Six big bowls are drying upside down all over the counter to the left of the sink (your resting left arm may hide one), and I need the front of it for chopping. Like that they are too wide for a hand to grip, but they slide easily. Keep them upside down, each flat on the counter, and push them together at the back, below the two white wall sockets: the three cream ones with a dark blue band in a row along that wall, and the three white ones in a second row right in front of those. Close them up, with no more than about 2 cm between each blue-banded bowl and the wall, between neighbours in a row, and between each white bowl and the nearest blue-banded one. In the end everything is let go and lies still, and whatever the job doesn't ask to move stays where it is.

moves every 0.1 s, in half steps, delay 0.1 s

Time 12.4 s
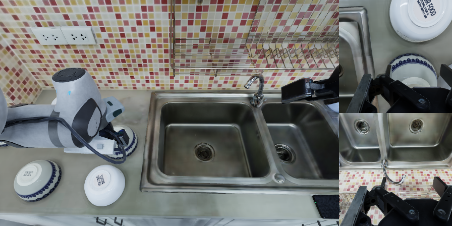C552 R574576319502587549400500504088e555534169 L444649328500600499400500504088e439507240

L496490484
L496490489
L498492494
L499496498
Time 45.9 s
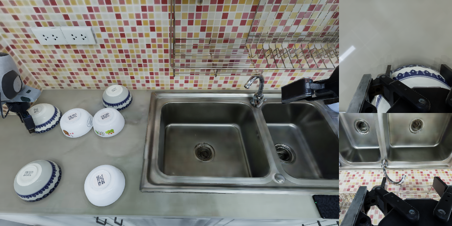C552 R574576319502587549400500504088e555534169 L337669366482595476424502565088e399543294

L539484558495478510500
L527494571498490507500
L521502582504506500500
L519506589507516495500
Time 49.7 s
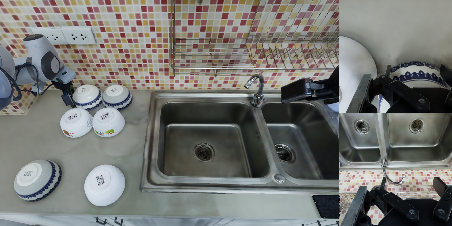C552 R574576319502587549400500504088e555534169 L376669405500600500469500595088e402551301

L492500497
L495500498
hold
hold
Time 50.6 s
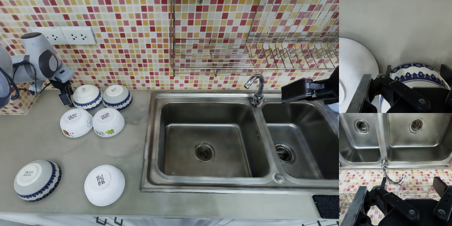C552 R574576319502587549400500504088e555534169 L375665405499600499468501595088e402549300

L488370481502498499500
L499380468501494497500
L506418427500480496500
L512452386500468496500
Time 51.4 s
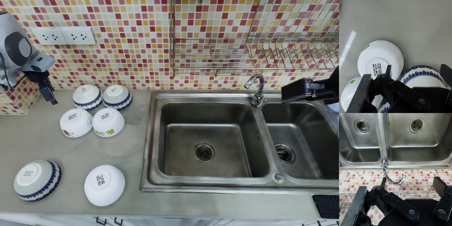C552 R574576319502587549400500504088e555534169 L372642383499600496445503584088e407527282

L514494308507444502500
L514490313507444502500
L513488317508444503500
L512488320508444503500
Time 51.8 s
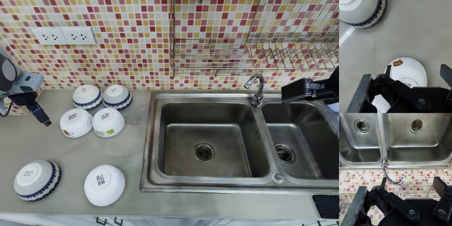C552 R574576319502587549400500504088e555534169 L373643354501600496423504564088e414514265

L511488322508444503500
L510486325508444503500
L507486328508444505500
L506484331508444505500
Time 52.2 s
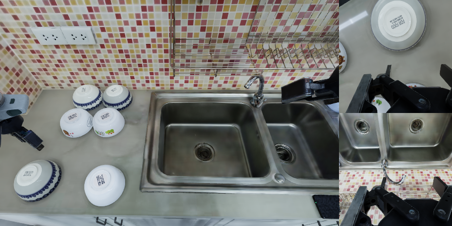C552 R574576319502587549400500504088e555534169 L375643326503600495408504539088e424508248

L503492336509446507500
L503500340511446506500
L501510363511454506500
L499516385509460507500
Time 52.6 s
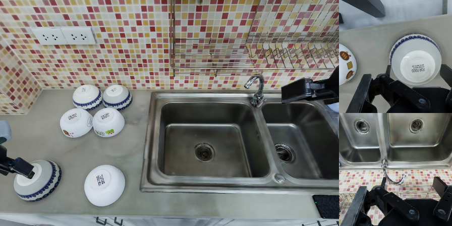C552 R574576319502587549400500504088e555534169 L376645299504600496401504511088e435506233

L494512423509470507500
L491506454507480508500
L485496484507490508500
L481490501507496508500
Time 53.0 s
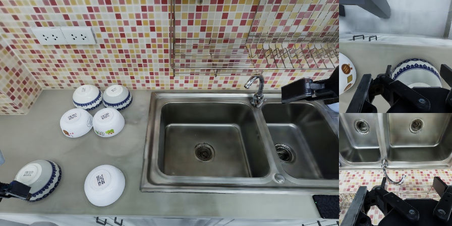C552 R574576319502587549400500504088e555534169 L378649285504600498400504496088e441507226

L480486510505498509500
L479484512505498509500
L479484512505500509500
L479484512505500509500
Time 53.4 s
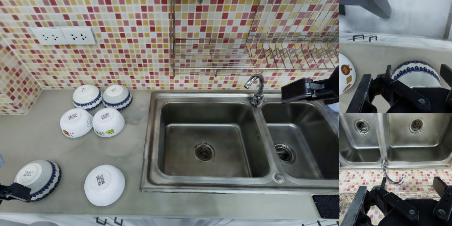C552 R574576319502587549400500504088e555534169 L378649284504600498400503494088e442507225

L482486509505502507500
L487490505
L493494503
hold
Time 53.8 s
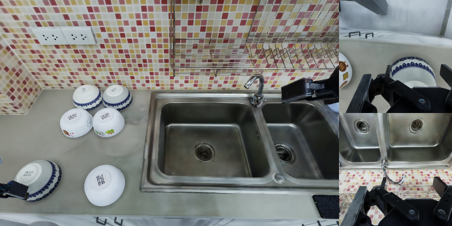C552 R574576319502587549400500504088e555534169 L376648286501600501400501493088e443507225

hold
hold
hold
hold
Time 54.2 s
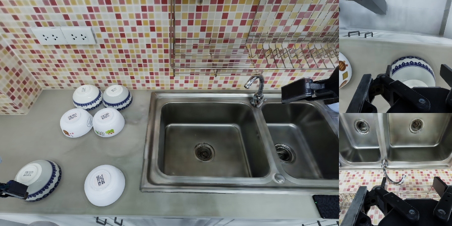C552 R574576319502587549400500504088e555534169 L376647286500600501400500494088e443508225

L499532498
L499560498
L500588496
L501608497
L500618500495500493500
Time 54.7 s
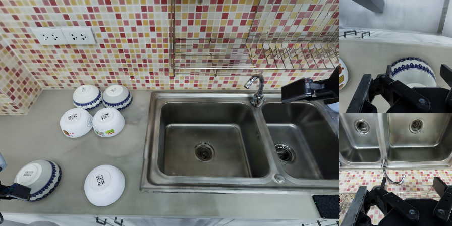C552 R574576319502587549400500504088e555534169 L376652286497600503400498494088e439507228

L499622503495500493500
L499596509495500491500
L498566518495498491500
L492538540495498493500
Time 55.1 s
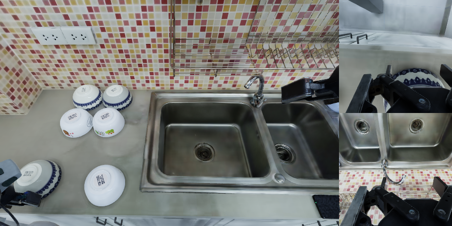C552 R574576319502587549400500504088e555534169 L376666284498600502400498495088e425507241

L488520558
L481512578
L480514587499496496500
L476518595496494495500
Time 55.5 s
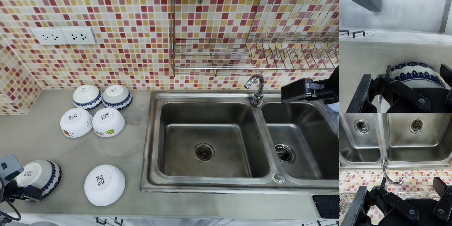C552 R574576319502587549400500504088e555534169 L373667291497600502400498497088e420508246

L474522600495494493500
L471526603495494491500
L469528602493494492500
L467530603493494492500
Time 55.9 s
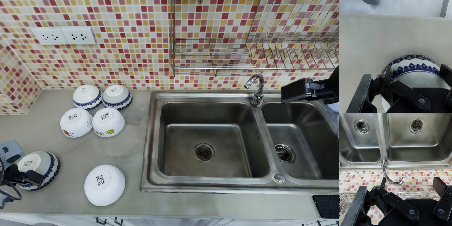C552 R574576319502587549400500504088e555534169 L369665303497600503400498496088e416509252

L467530603493494494500
L466530601493496494500
L465530599493496494500
L463532598492496495500
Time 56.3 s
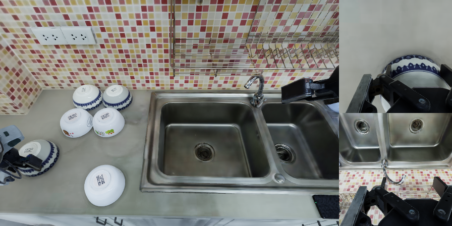C552 R574576319502587549400500504088e555534169 L363665317498600504400499496088e411512258

L462532596492496495500
L461534599492496497500
L458534598492496497500
L463536598492496497500
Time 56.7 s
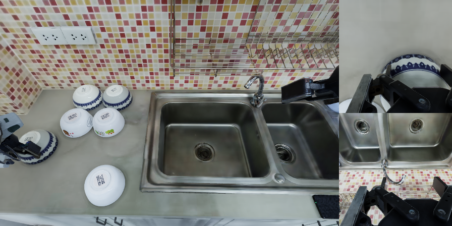C552 R574576319502587549400500504088e555534169 L357665329499600504400499496088e407516264

L463536600490496497500
L471536603490496497500
L479536607490496497500
L488538608490496497500
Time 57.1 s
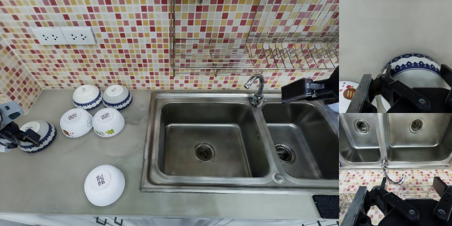C552 R574576319502587549400500504088e555534169 L351665342499600504400500496088e403521271

L494538607490496497500
L500540607491496499500
L505540607491496499500
L509540608491496499500
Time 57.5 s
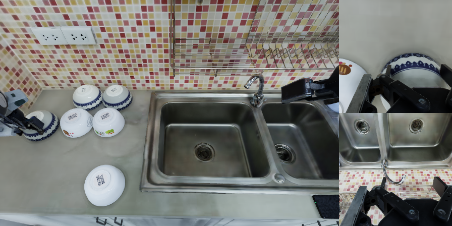C552 R574576319502587549400500504088e555534169 L349664357500600504400500496088e401526278

L511542607491496499500
L513542606491496499500
L514542608491496499500
L516544603491496499500
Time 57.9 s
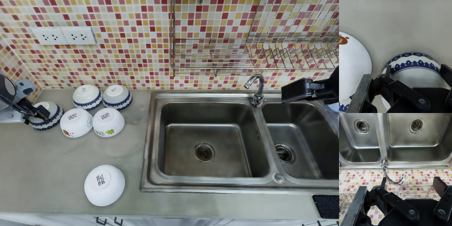C552 R574576319502587549400500504088e555534169 L350664371500600505400500496088e400532284

L516544597491496499500
L516546580489496500500
L513546568489496500500
L513546557490496502500
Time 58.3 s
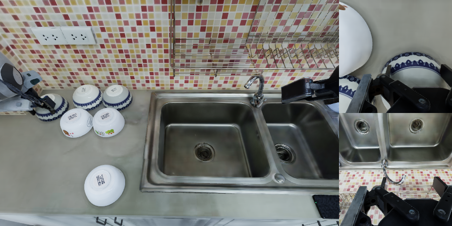C552 R574576319502587549400500504088e555534169 L351664383501600504400501496088e399538290

L512546549492496501500
L514546542492496501500
L516544535490498502500
L515544528490498502500
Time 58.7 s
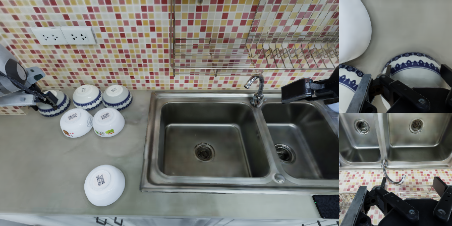C552 R574576319502587549400500504088e555534169 L351664389501600505400501496088e399541293

L516544526490496502500
L516546526490496502500
L517546528489496500500
L518546523492496501500
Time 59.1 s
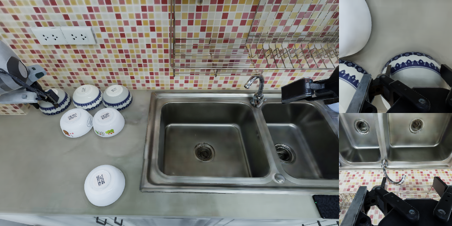C552 R574576319502587549400500504088e555534169 L352664392501600504400501496088e399543294

L516546520492496501500
L517546515492496501500
L517546511492496501500
L517546511490496502500
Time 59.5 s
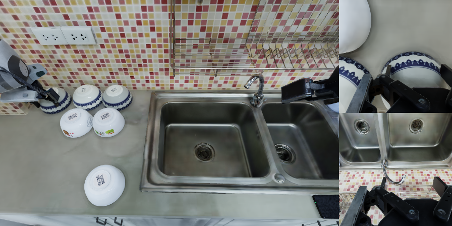C552 R574576319502587549400500504088e555534169 L352664393501600504400501496088e399545295

L518546508490496502500
L516544509492498501500
L511538506494500500500
L503526501
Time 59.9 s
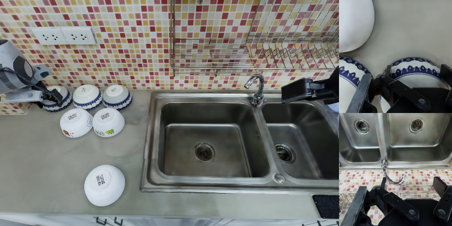C552 R574576319502587549400500504088e555534169 L354667395500600502400500494089e399547297

L495510498
L492492497
L492484497
L496482495
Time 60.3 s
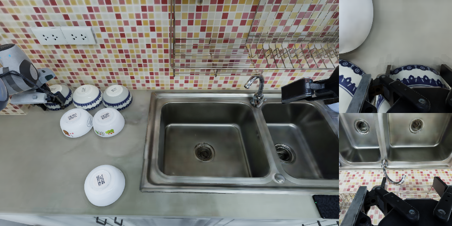C552 R574576319502587549400500504088e555534169 L354671395500600500400500494088e399551299

L499486496
L502488495
L502490495
L504492494
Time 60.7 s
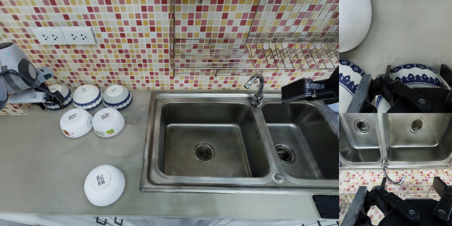C552 R574576319502587549400500504088e555534169 L353670395500600500400500494088e399550299

L504496494
L505500492
L505502492
L505504492
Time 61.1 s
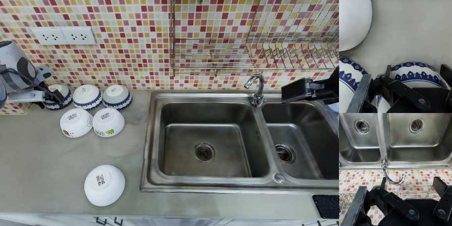C552 R574576319502587549400500504088e555534169 L353669395500600500400500494088e399550299

L504504494
hold
hold
L498502505
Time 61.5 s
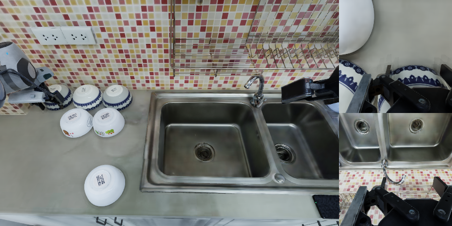C552 R574576319502587549400500504088e555534169 L354669394500600499400500494088e399549299

L498502505
L498502505
hold
L500472496
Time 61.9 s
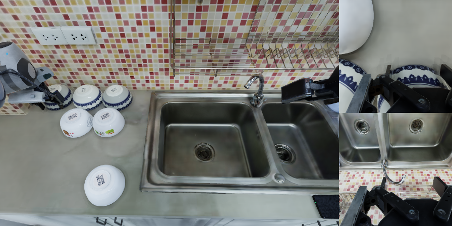C552 R574576319502587549400500504088e555534169 L354669394500600500400500494088e399549298

L501442491
L502402484
L505372474
L519364461495498498500
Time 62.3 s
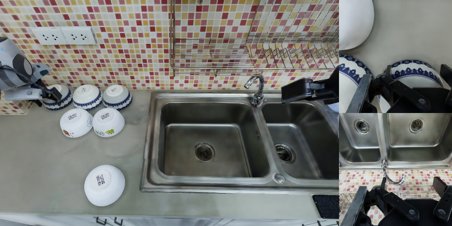C552 R574576319502587549400500504088e555534169 L353662395499600502400499494088e400545296

L533370451494496496500
L566406421490488495500
L595442395488480496500
L623474369485472495500
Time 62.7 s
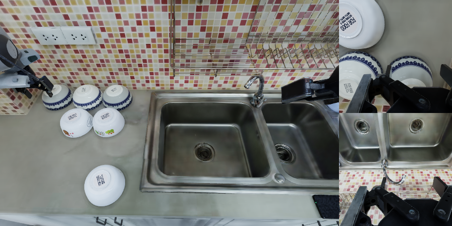C552 R574576319502587549400500504088e555534169 L356644389499600500400500492088e404533288

L639490354483468496500
L646494350484466498500
L643492348486466497500
L639490350487466499500
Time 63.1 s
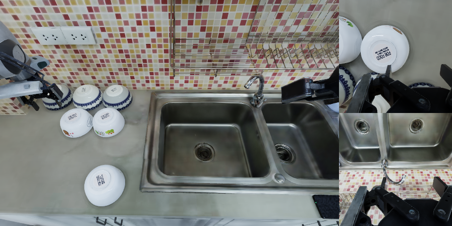C552 R574576319502587549400500504088e555534169 L375643370503600491402501478088e413521277

L636488353489466498500
L635486356490464495500
L637486360492464495500
L640486363493462492500
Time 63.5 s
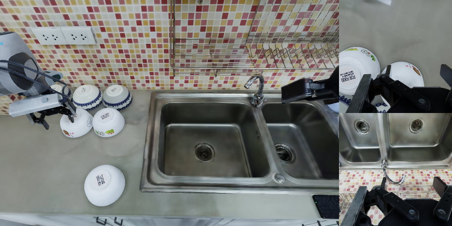C552 R574576319502587549400500504088e555534169 L395643347505598483406498465088e422512264

L641484364493462492500
L641484366494462490500
L642482368494462490500
L642480368494462490500
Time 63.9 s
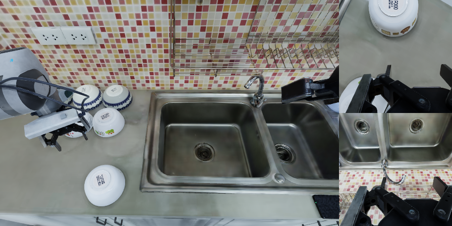C552 R574576319502587549400500504088e555534169 L415644326510597477413498451088e429508248

L644478367494462490500
L644482367493462488500
L643488370493462488500
L628498387496466489500
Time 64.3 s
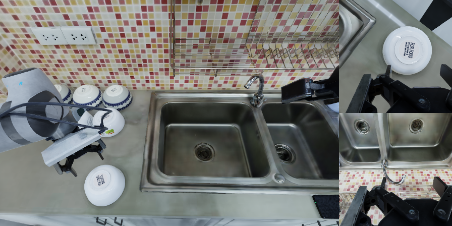C552 R574576319502587549400500504088e555534169 L434645305518595474422498437088e436506231

L613506403498470488500
L586504435500478489500
L567502461503482490500
L547494493503486492500
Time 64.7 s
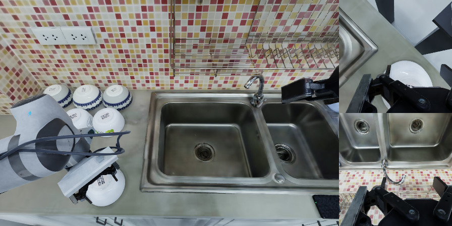C552 R574576319502587549400500504088e555534169 L448649289524593472430497429088e439508218

L536488510504488494500
L530484516504490494500
L529482521506492493500
L531480520506492493500
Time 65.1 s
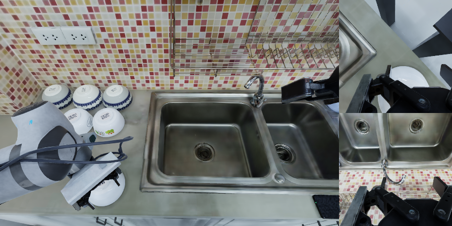C552 R574576319502587549400500504088e555534169 L449650286524593473431497427088e439509215

L531480518503494492500
L525482516504496494500
L516484513
L511488511
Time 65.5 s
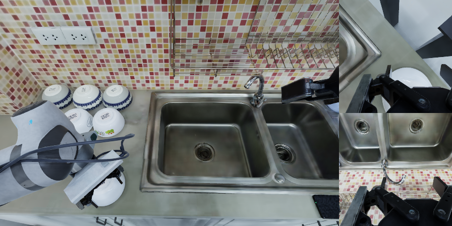C552 R574576319502587549400500504088e555534169 L452649288527593475433499426088e438509214

L505492507
L503496503
hold
hold
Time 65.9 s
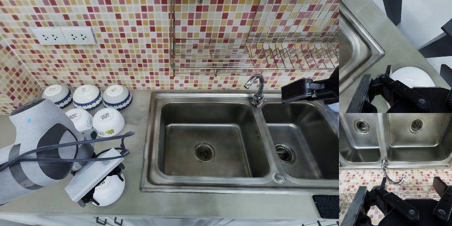C552 R574576319502587549400500504088e555534169 L453647289527593477434501425088e438509212

hold
hold
hold
hold
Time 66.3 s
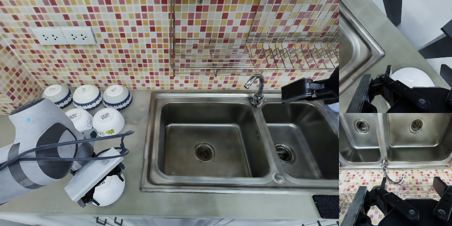C552 R574576319502587549400500504087e555534169 L453647289528593476434501425088e438509213

hold
L500526500
L500552500
L498576501
L497596499
L495604493
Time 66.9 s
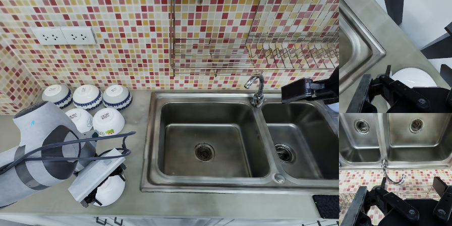C552 R574576319502587549400500504087e555534169 L454651290529593477435501424088e437508218

L493606492
L490580495
L486554503
L475528518
